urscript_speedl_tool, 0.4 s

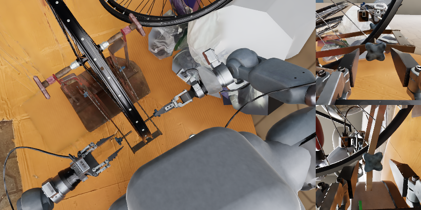R 4 1220 173, -86 14 -50, 5 98 19, 45. L -127 1216 81, 79 3 62, 62 -1 -79, 44. Camera 1428, 0 99 16, 100 0 0

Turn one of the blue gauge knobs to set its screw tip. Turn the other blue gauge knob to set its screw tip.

speedl(in_tool([0.002, 0.000, 0.001, 0.00, 0.01, -0.99]), a=5) # right
rq_move(141) # right
speedl(in_tool([0.000, 0.002, -0.001, 0.01, -0.01, -0.99]), a=5) # left
rq_move(142) # left
